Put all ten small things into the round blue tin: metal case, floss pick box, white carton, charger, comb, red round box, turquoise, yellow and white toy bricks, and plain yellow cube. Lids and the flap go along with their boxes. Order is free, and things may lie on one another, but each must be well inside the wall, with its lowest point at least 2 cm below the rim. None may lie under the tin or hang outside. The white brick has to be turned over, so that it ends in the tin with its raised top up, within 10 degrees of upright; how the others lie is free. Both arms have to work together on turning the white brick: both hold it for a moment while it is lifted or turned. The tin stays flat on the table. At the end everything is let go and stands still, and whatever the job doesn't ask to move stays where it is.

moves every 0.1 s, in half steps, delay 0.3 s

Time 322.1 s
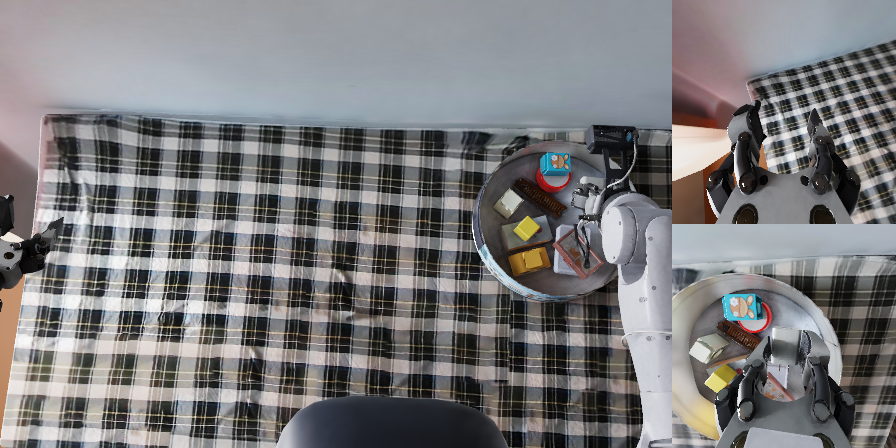C577 R601806333502586550600501496039e603747223 L394762314528552581595500468060e381724184

R498510500500500500514
R498506498498500500514
R498502500500500500512
hold
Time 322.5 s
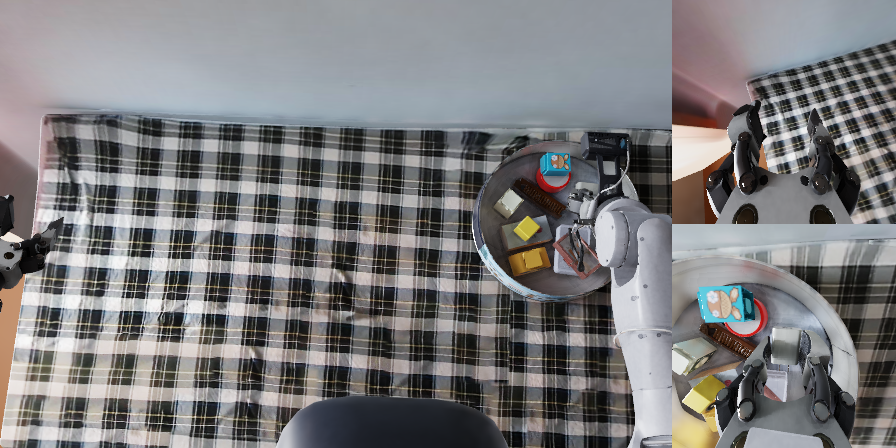C577 R601810333502586550600501496039e602748223 L394762314528552581595500468060e381724184

hold
hold
hold
hold
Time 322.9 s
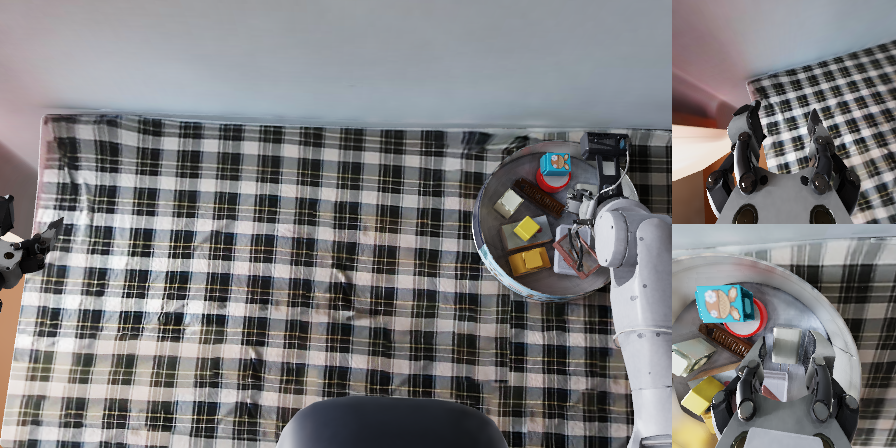C577 R600810333501587550600501496051e602747223 L394762314528552581595500468060e381724184

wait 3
R502480498498498498500
R502458498
R504422502
R504400500
R505392488
R506398474
R506422470
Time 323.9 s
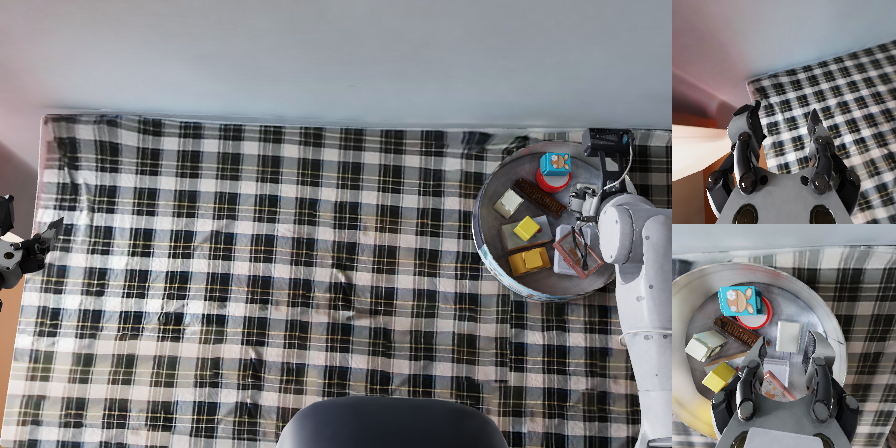C577 R600798332501588548600500497051e605745222 L394762314528552581595500468060e381724184

R506444472
R505474482
R506490494
hold
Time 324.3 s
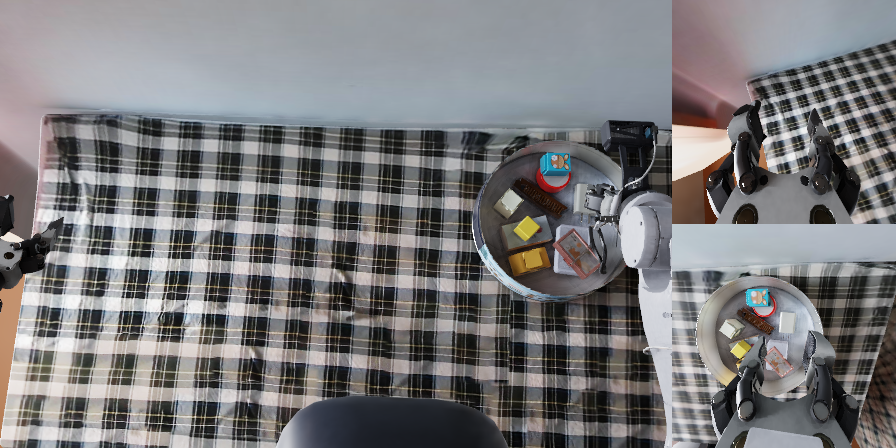C577 R600782327501587549600500497051e610742220 L394762314528552581595500468060e381724184

hold
hold
hold
hold
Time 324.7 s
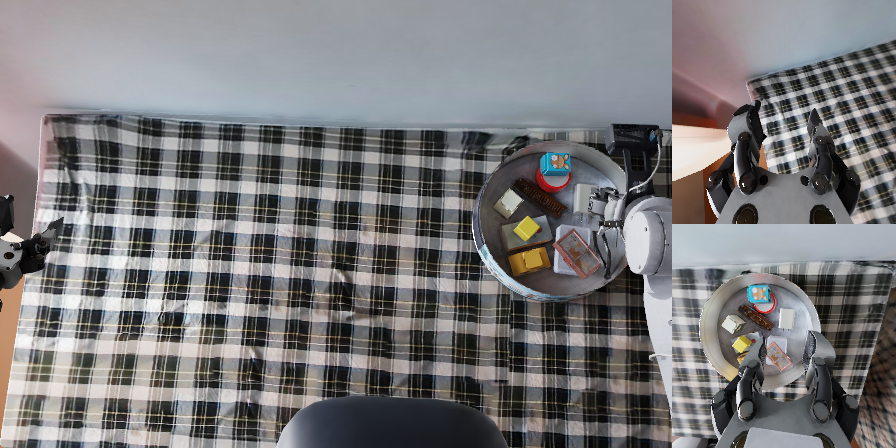C577 R600781326502587549600500497051e611742218 L394762314528552581595500468060e381724184

hold
hold
hold
hold
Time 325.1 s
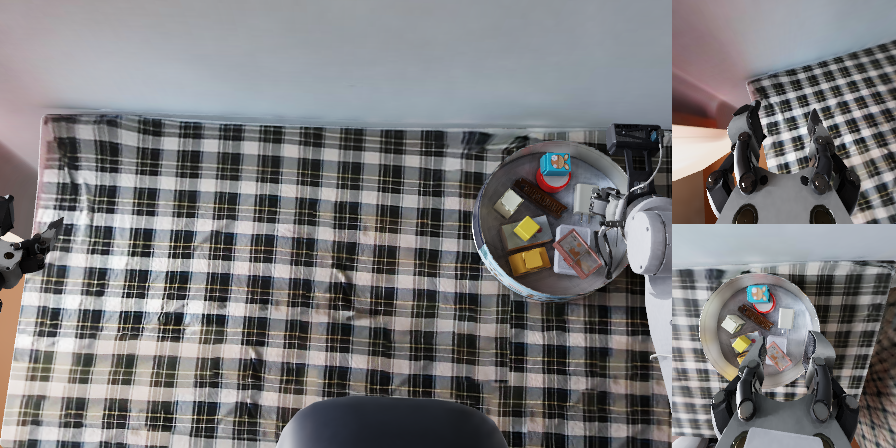C577 R600781326502587549600500496051e611742218 L394762314528552581595500468060e381724184

hold
hold
hold
hold
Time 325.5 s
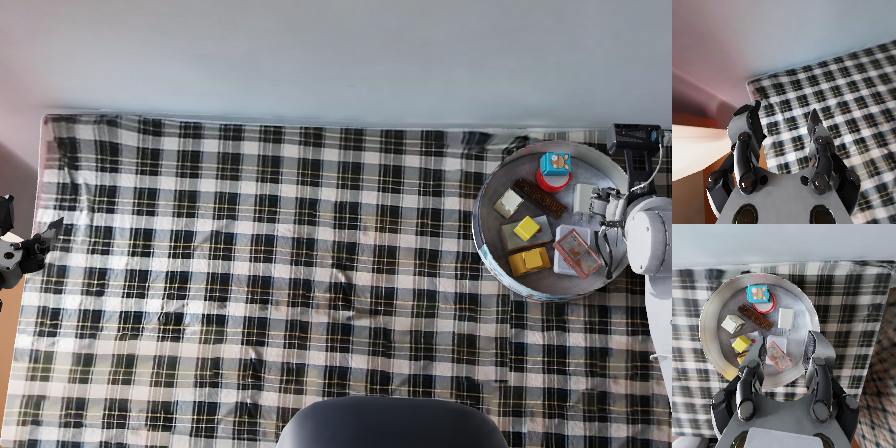C577 R600781326502587549600500496051e611742218 L394762314528552581595500468060e381724184

hold
hold
hold
hold
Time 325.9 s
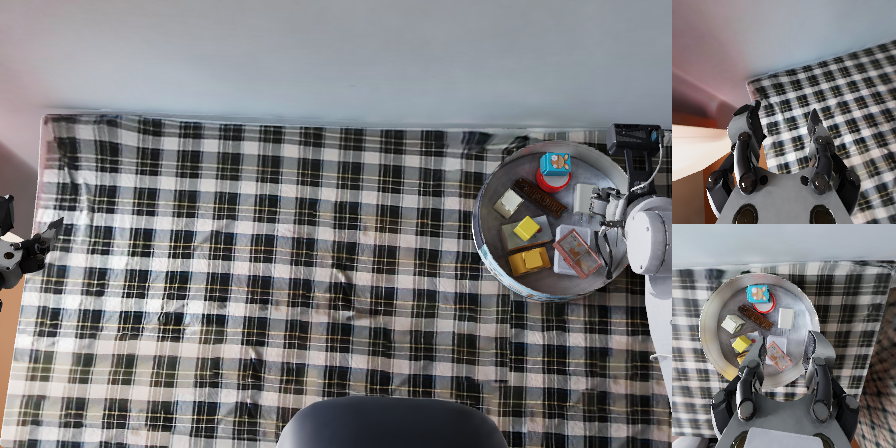C577 R600781326502587549600500496051e611742218 L394762314528552581595500468060e381724184

done
